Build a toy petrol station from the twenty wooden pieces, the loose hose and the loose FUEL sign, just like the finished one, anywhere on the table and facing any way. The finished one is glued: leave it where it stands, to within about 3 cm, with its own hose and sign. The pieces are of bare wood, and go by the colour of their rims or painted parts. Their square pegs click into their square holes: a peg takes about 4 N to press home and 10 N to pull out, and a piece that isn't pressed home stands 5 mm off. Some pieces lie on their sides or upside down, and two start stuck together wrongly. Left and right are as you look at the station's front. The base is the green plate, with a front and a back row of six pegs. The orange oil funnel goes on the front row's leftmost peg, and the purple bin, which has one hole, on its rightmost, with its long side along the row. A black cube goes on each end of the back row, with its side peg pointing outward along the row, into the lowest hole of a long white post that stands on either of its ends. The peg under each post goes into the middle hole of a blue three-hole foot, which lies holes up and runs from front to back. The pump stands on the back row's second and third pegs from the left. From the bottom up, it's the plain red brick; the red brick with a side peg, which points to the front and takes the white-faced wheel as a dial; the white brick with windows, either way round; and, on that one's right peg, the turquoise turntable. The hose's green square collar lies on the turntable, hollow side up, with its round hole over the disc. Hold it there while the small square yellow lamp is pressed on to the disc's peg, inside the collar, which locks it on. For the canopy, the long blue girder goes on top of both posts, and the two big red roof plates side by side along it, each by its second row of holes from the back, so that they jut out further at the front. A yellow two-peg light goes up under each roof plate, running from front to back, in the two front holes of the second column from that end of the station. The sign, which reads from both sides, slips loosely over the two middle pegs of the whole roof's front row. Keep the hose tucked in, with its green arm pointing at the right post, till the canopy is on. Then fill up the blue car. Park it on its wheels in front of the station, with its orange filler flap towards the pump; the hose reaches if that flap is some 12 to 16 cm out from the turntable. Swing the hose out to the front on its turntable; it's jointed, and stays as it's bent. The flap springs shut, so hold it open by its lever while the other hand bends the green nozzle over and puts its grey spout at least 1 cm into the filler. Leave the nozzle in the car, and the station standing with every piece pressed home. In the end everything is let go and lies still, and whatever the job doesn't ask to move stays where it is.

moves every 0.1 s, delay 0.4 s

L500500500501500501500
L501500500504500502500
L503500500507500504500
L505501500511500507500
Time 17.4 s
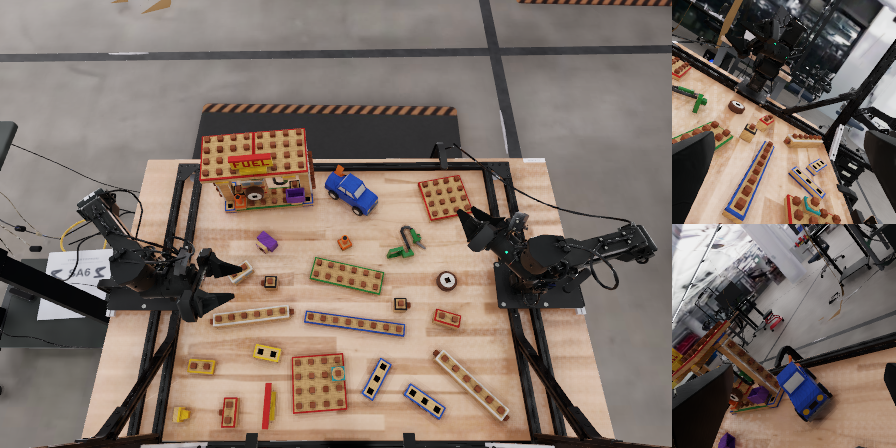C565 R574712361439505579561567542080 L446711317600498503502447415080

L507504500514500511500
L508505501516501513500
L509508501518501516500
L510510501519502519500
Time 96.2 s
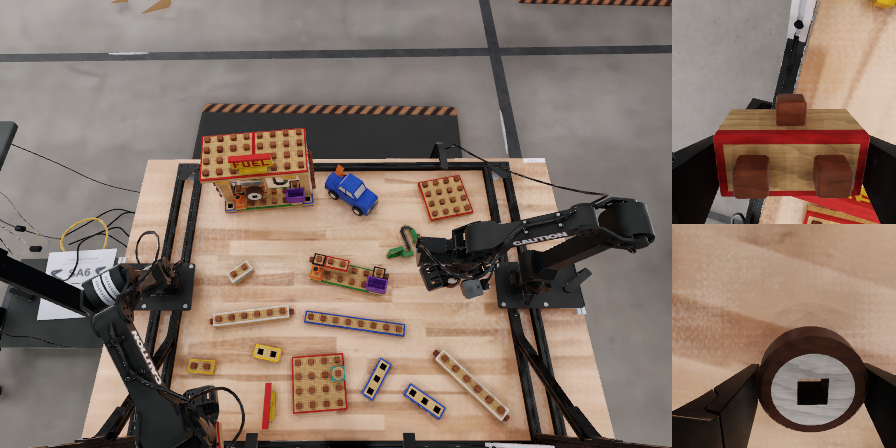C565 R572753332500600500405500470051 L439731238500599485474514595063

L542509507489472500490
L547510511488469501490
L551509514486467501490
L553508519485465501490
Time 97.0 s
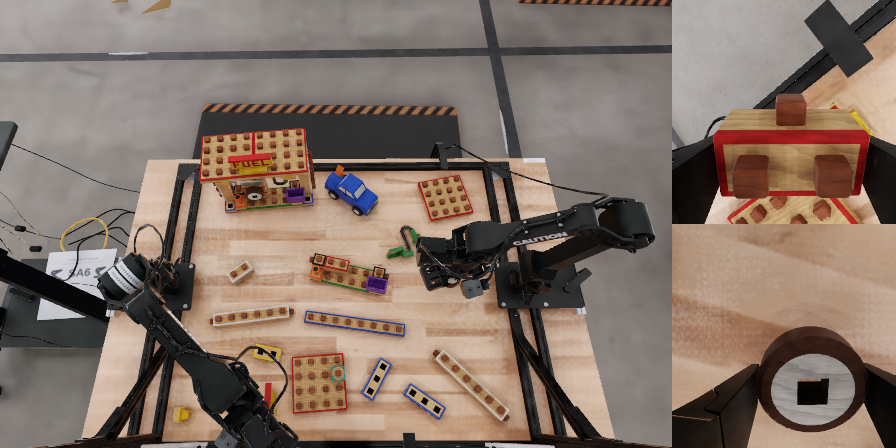C565 R572753332500600500405500470051 L470738245518592465419534548063

L550501545479465500490
L546500549478466499490
L541498552478467499490
L536495553479469499490
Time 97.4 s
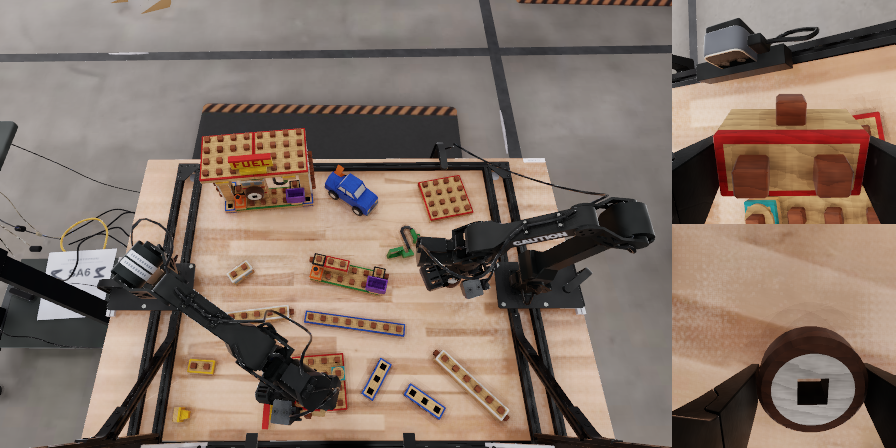C565 R572753332500600500405500470051 L492740259538583458408538493063

L531495553479472499490
L526494553480475497490
L520493550481477497490
L515494547482479497490
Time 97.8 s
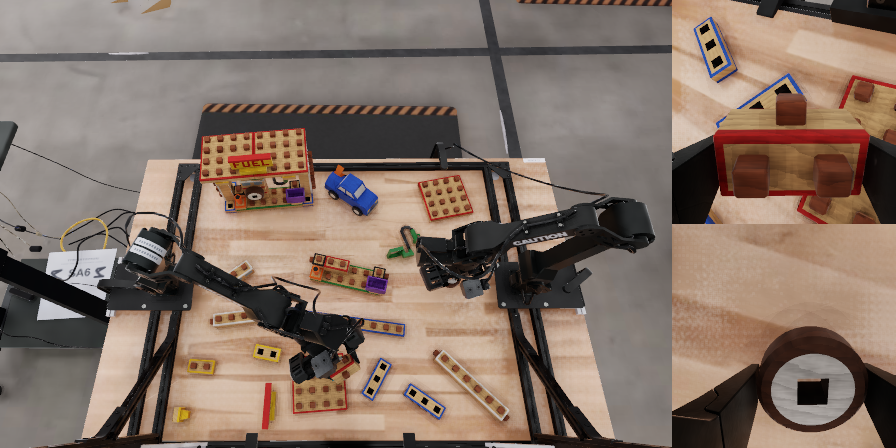C565 R572753332500600500405500470051 L509740280559569458424529442063

L511494541484483497490
L508494535487486497490
L505495529490489498490
L503496522493492498490
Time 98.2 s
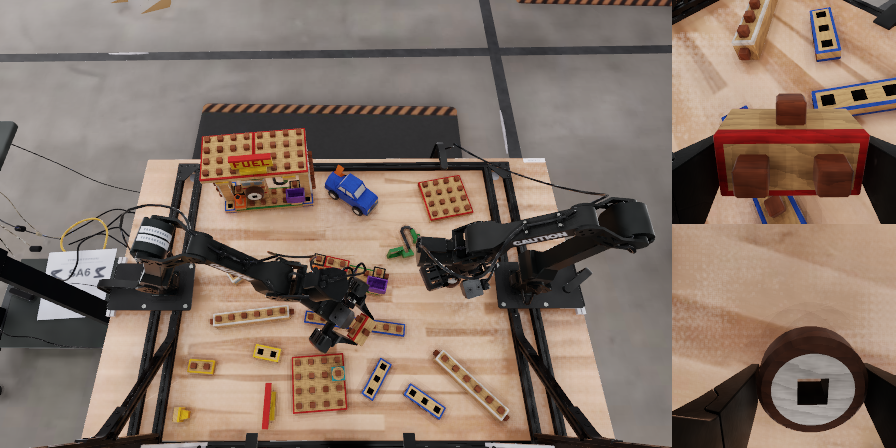C565 R572753332500600500405500470051 L517738301575556465450513415063

L502497512495495499490
L500499504
hold
hold
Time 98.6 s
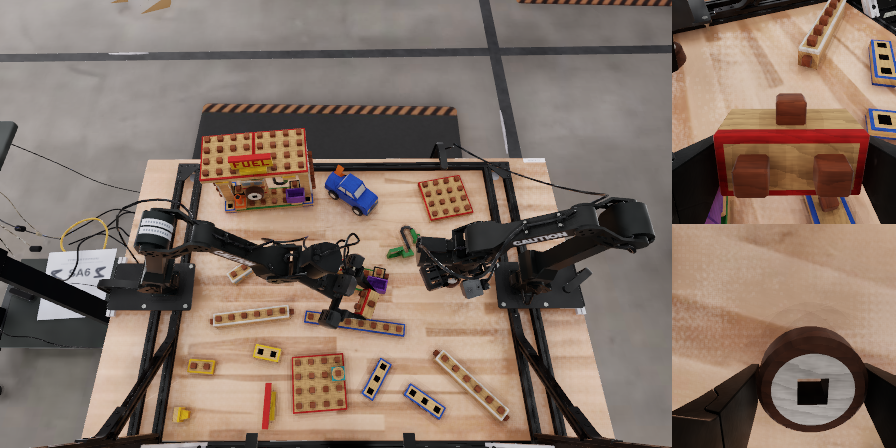C565 R572753332500600500405500470051 L519736312582549470465501406063

hold
hold
hold
hold
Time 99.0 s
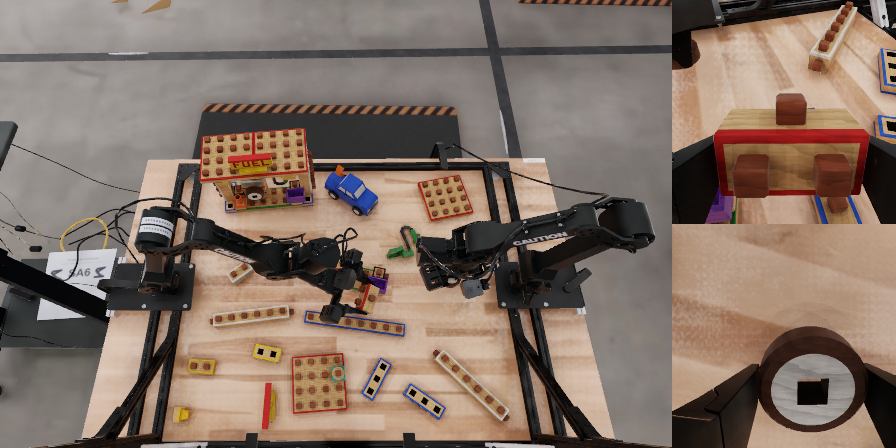C565 R572753332500600500405500470051 L519736313583548470467499406063

R500490506
R500479513
R501473517
R502474517
R500484510
R499494503
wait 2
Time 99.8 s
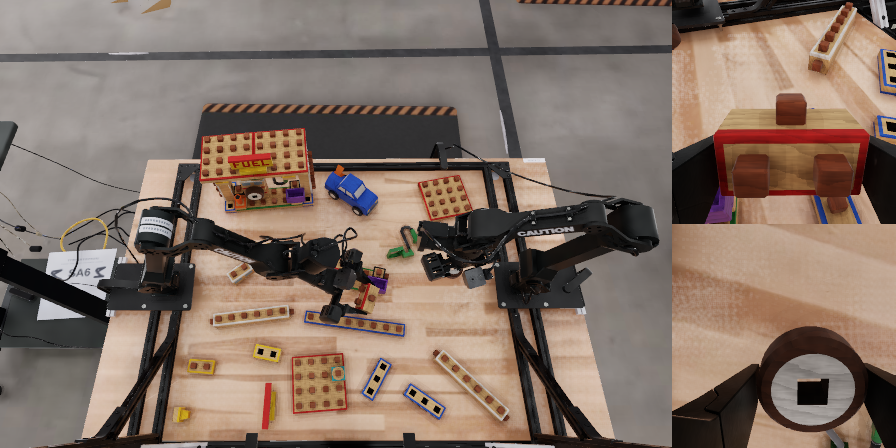C565 R572745337500600500405500470051 L519736313583548470467499406063

hold
R492497499502496501490
R473491498506486505490
R448483493511473510490
R428476483515463514490
R418471468517459515490
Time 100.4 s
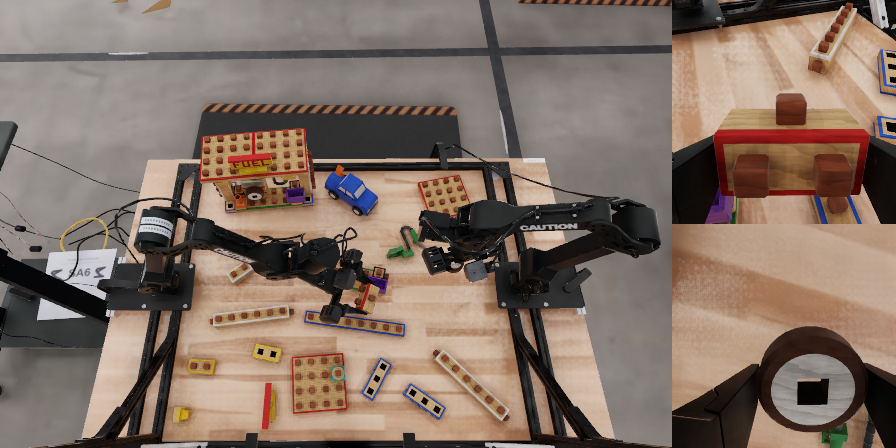C565 R571742339499600500405499468051 L519736313583548470467499406063

R419469455517459516490
R428470447516462516490
R445475450513471513490
R467484465508482508490
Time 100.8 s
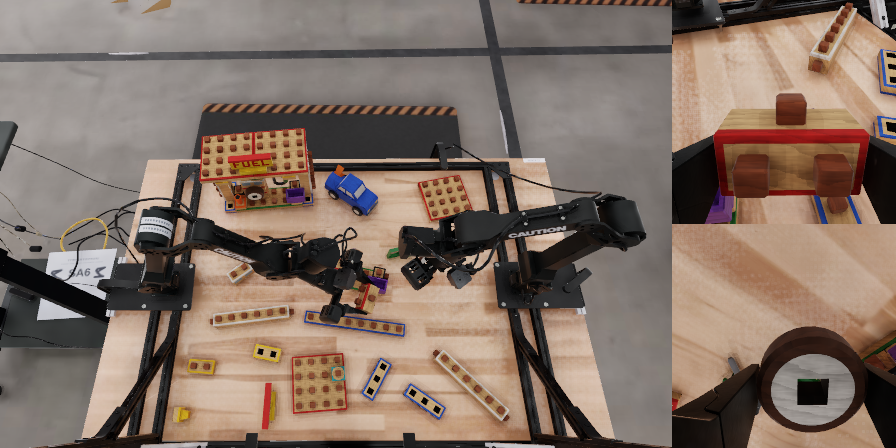C565 R545734331480597512430494429051 L519736313583548470467499406063

R487493485503493504490
R498499498
hold
hold
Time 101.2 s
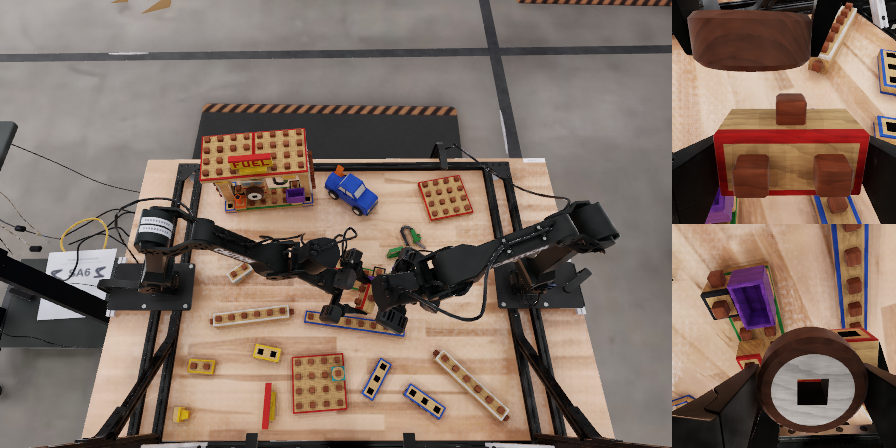C565 R522725312457589514467499406051 L519736313583548470467499406063

hold
hold
hold
R498504501
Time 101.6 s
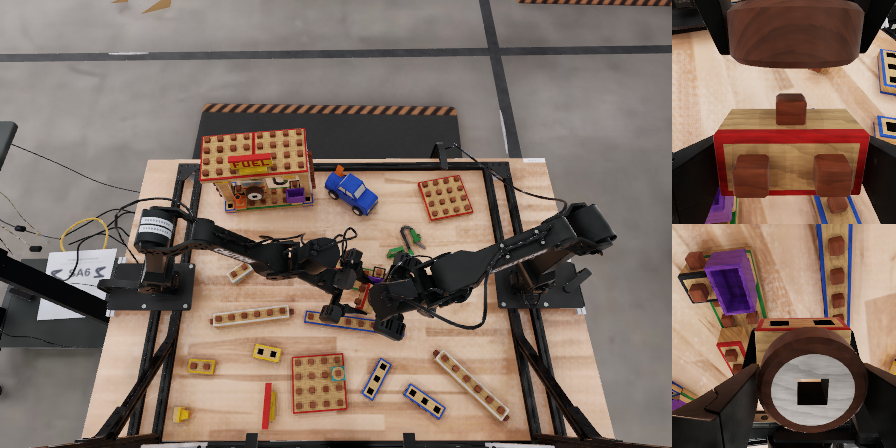C565 R522725312456589514468499405051 L519736313583548470467499406063

R495508502501499501490
R495508502
R497506501
R497505501
R497505501
R498506501 L501498500
R498506501 L500498499
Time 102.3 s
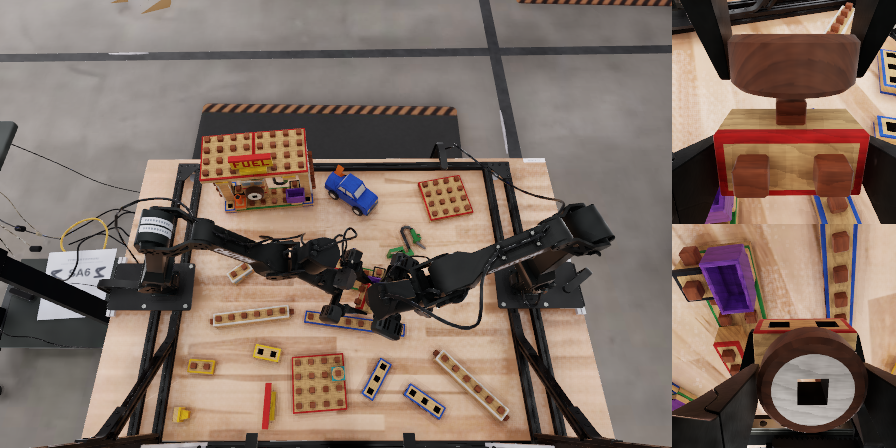C565 R520727312455588515469500405051 L519736313583548470467499406063

R498508501500500499490 L502494500500500498490
R499508502 L503491499500500497490
R499507502500501498490 L504490499500500497490
R499506501 L504490500500500497490
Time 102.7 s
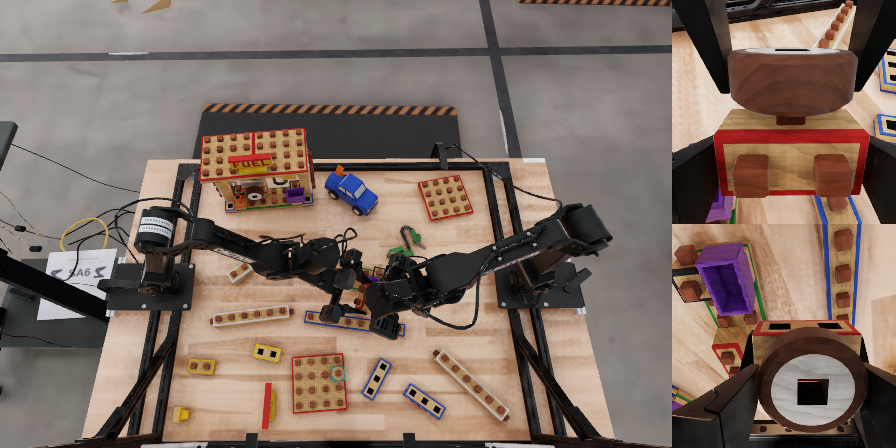C565 R519729313454588514468499405051 L519737314582549470467499406063

R500505501 L505487499500501496490
R500505501 L505485499500501495490
R500505501 L505486498499500496490
R500503501 L504487498499500496490
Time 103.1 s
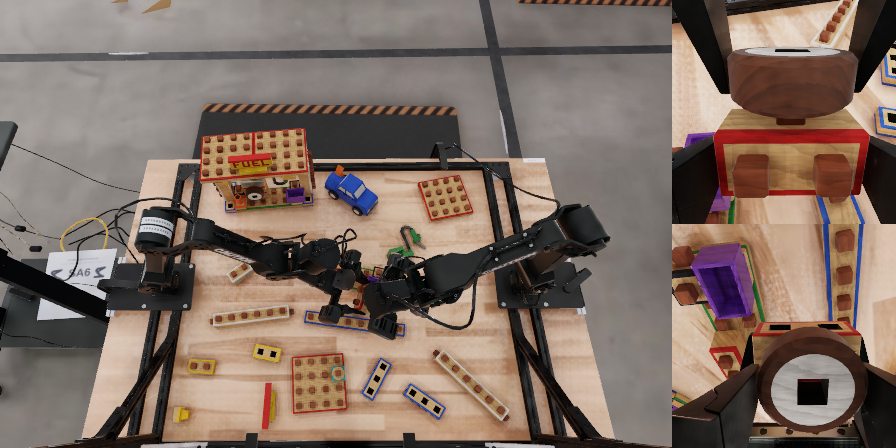C565 R519730313455588514468499405051 L518738314581550471467498406063

R501503501 L503491499
R501503501 L502494500
R501502500 L502495499
L502496499500500499490
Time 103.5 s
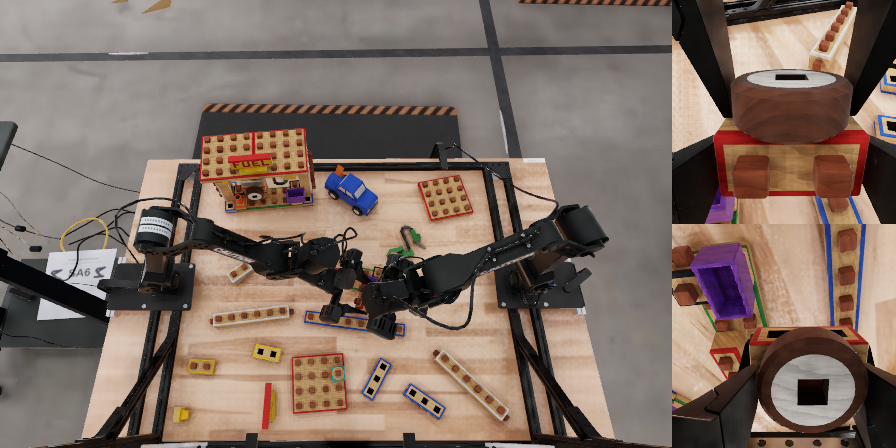C565 R519731313455588515468500405051 L519736314583548471467499406063

R500502500 L502496499
R500502501 L502496500
L501497500
R500501501 L501498500500500500490
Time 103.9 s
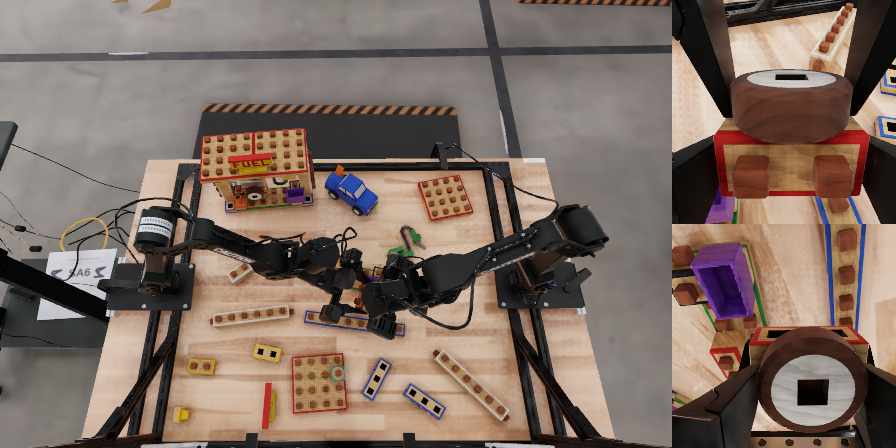C565 R519730313455588515468500405051 L519736314583547471467500406063

R500500500 L501498500
R500500500500500501490 L501497499
L501498500
R500500499 L500499500
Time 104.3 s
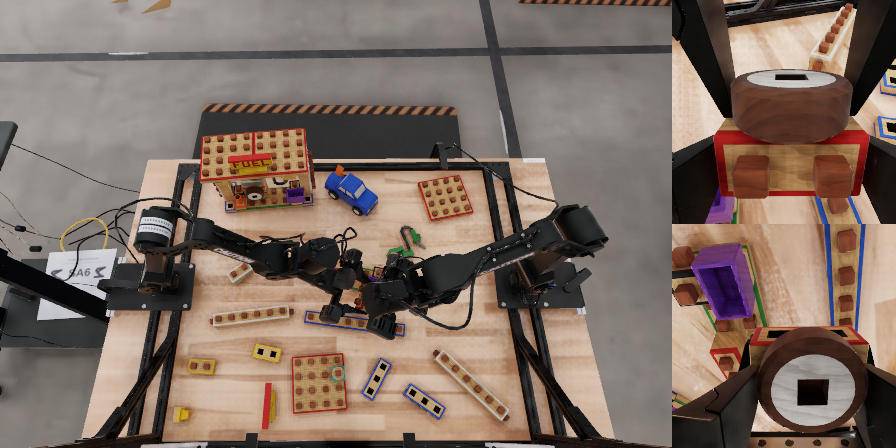C565 R519731313456588515468500405051 L519736314583548471467500406063

R500499499 L500500500500500500490
L500500499
R500498499 L500500500
L500501500
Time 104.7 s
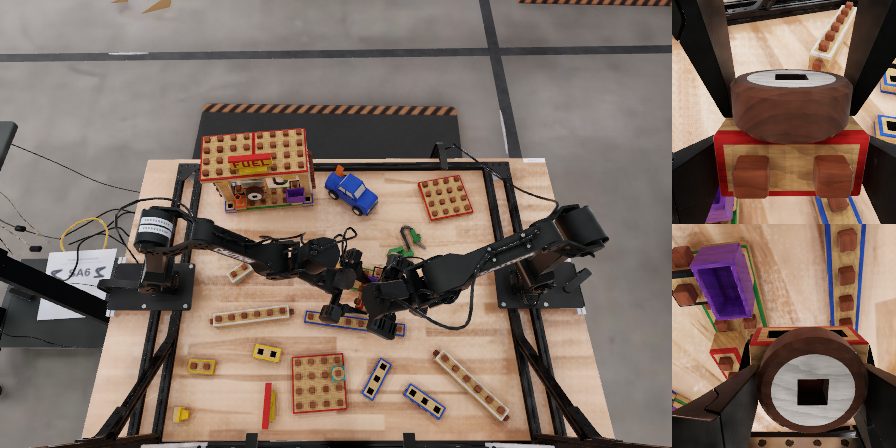C565 R519731313455588515468500405051 L519736314583548471467499406063

hold
hold
hold
hold
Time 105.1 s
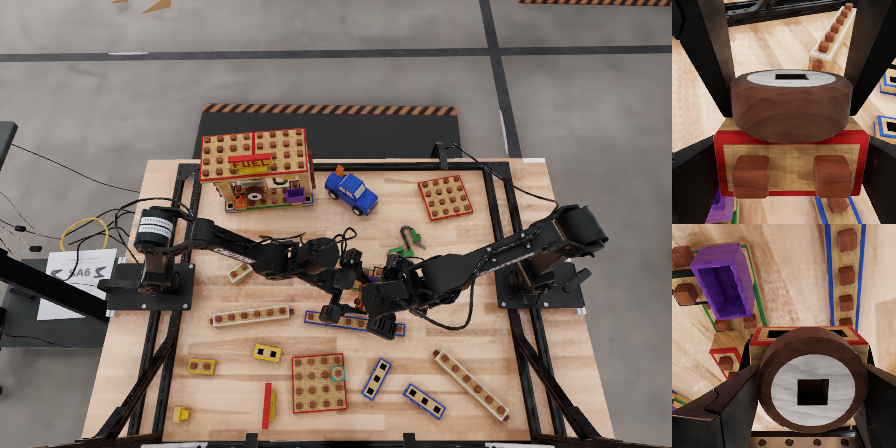C565 R519731313455588515468500405051 L519736314583547470467500406063

R500500501500500500514
R500500500500499500508
R500500500500500500505
hold
hold
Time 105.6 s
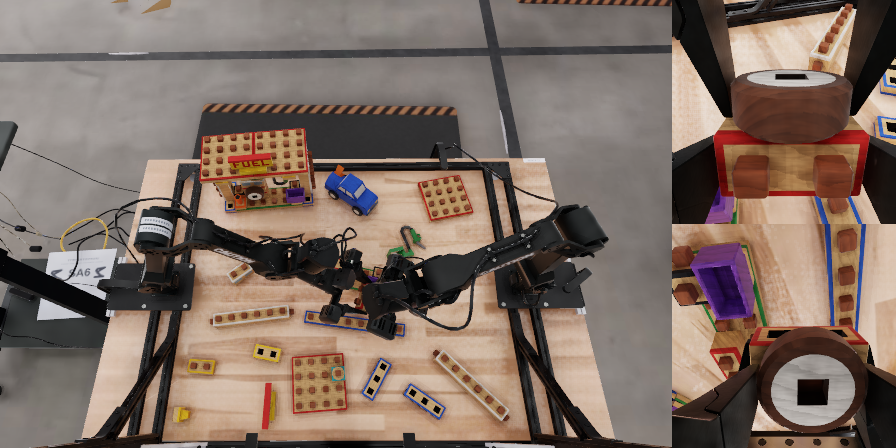C565 R519731313455588515468500405053 L519736314583547470467500406063

hold
hold
R507488498
R513476495
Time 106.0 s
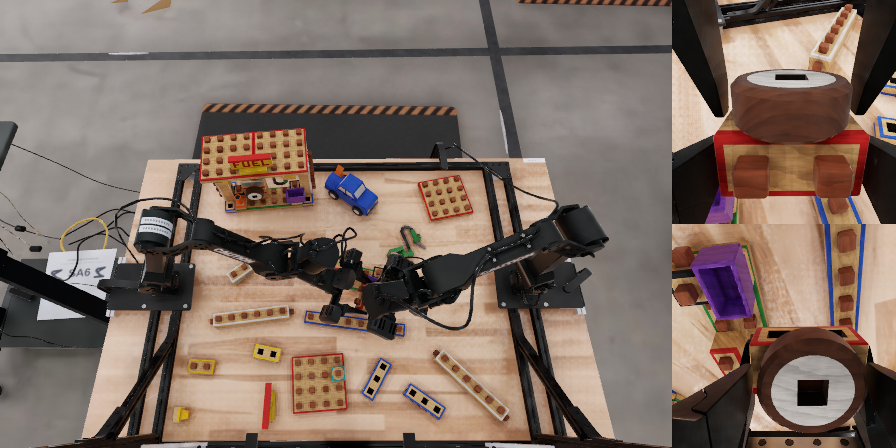C565 R519731313455588515468500405059 L519736314583547470467500406063

R520467478494505502500
R524466463488510503500
R525465456484513503500
R525465456484513503500
R524465456485513504500
R525465456485513504500
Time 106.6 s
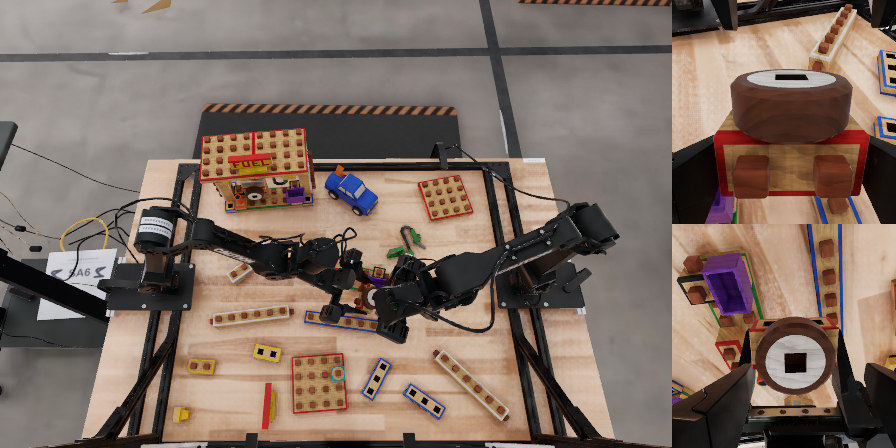C565 R526719305454588511462492408059 L519736314583547470467500406063

R515479474491509502500
R505493492497503501500
hold
hold
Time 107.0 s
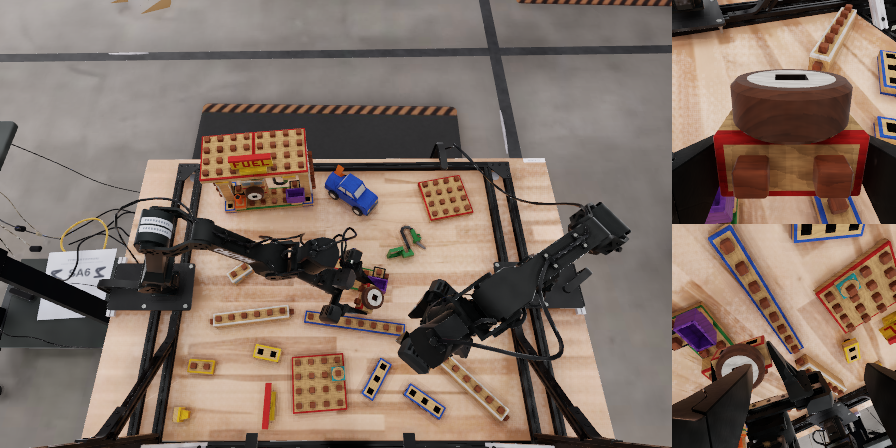C565 R535705287451587502447472420059 L519736314583547470467500406063

hold
hold
L489487517505506504490
L478473534510512506490
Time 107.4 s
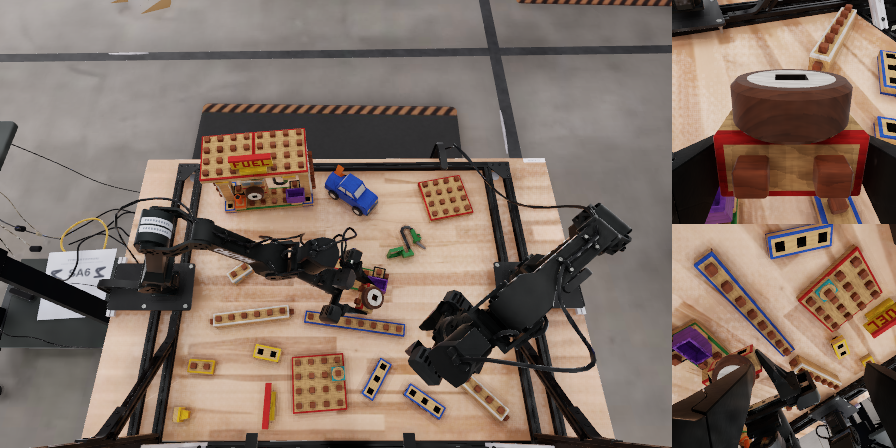C565 R537703285451587501445470422059 L519736314583547470467500406063

L471467543513515507490
L471466541513515506490
L471466541512515506490
L471467541512515506490
L471466542512514506490
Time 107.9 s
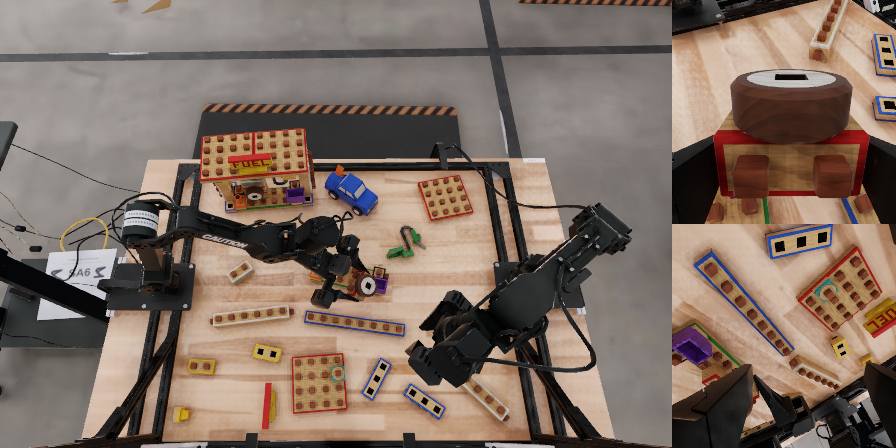C565 R537703285450587501445470422059 L512727324575556465455506411063

L471466541513514506490
L483479525508509503490
L494493508502504501490
L500502499
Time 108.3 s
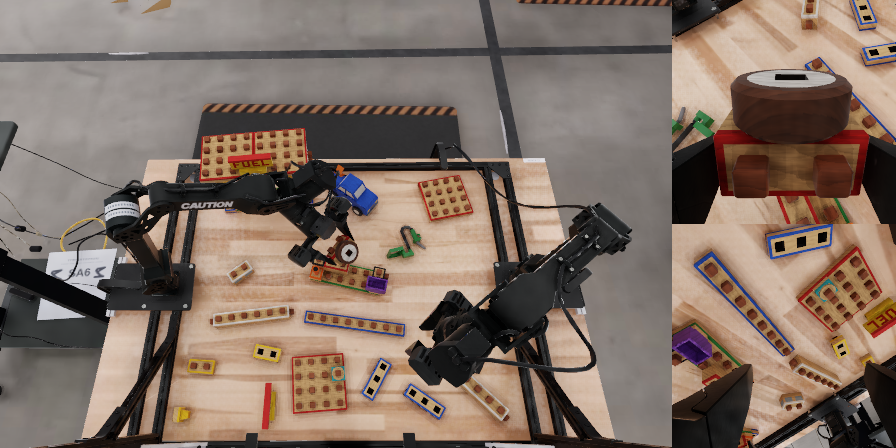C565 R537703285450587501445470422059 L501713341563567461437515424063

hold
hold
L501503499502501501490
L504511499507505503490
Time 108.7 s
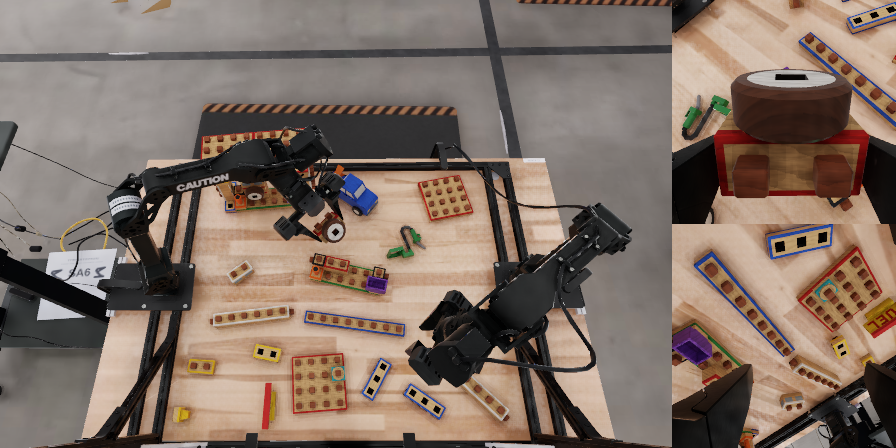C565 R537703285450587501445470422059 L497708347557572460430517431063

L507522498514510506490
L507533496520516509490
L507539495524522512490
L505542494525526513490
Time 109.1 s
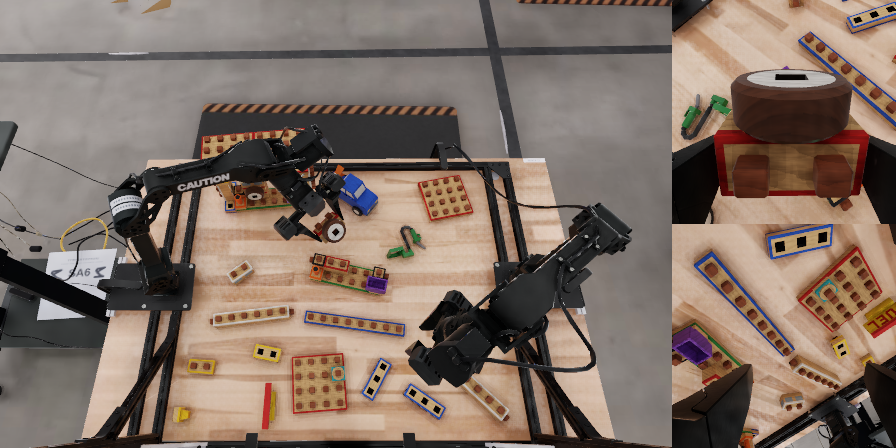C565 R537703285450587501445470422059 L498709346555574461428518433063

L503542494526530514490
L501540494525532515490
L499535495523531515490
L498529495518528514490
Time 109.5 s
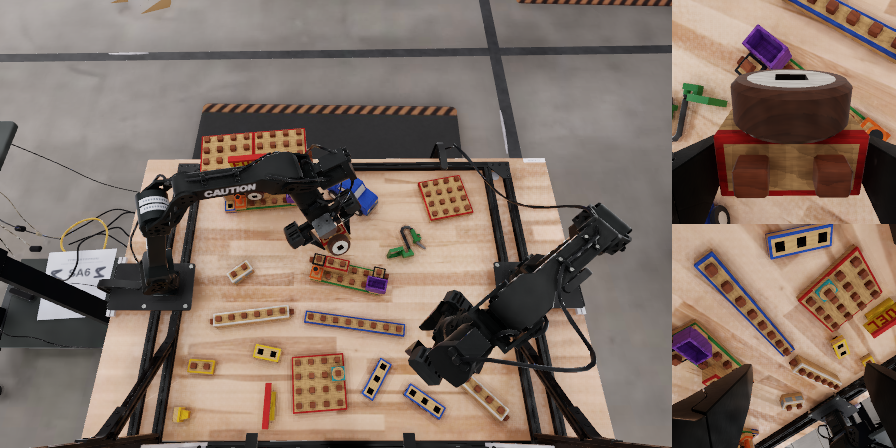C565 R537703285450587501445470422059 L500722344536589471412523458063

L498521497514522511490
L499511498508514507490
L499504501504506503490
hold
